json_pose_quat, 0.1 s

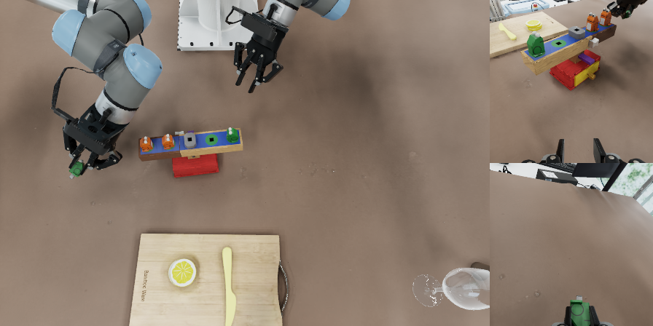R 541 -332 92, 40 -62 -68, -46 -78 43, 24. L 317 64 88, 54 -42 -73, -61 -79 0, 38. Camera 848 10 803, -39 5 -92, 5 100 4
{"right": {"position": [0.541, -0.332, 0.092], "rotation": [0.290, 0.900, -0.168, 0.278], "gripper": 0.024}, "left": {"position": [0.317, 0.064, 0.088], "rotation": [0.119, 0.881, -0.300, 0.346], "gripper": 0.038}}

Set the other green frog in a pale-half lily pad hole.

{"right": {"position": [0.543, -0.283, 0.133], "rotation": [0.286, 0.947, -0.118, 0.086], "gripper": 0.000}, "left": {"rotation": [0.119, 0.881, -0.300, 0.347], "gripper": 0.037}}
